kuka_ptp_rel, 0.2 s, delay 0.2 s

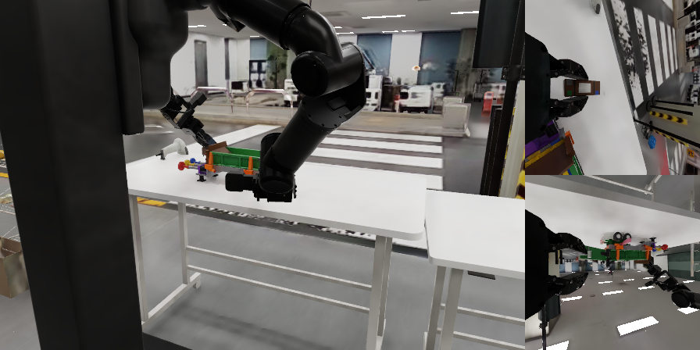R joints 24 -58 46 -106 47 23 -52, 304 -238 134, 94 35 1, 0 -2 100, 41. L joints -28 20 -22 -84 22 55 -7, 618 169 101, 65 -27 -71, -39 -92 0, 40. Camera -728 -628 412, 89 37 -27, 39 -92 0

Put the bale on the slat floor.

R: GRIP(42.2)
L: PTP_REL {A1 -1.33, A2 -2.04, A3 3.36, A4 -7.75, A5 2.23, A6 10.34, A7 4.04}
L: GRIP(0.0)
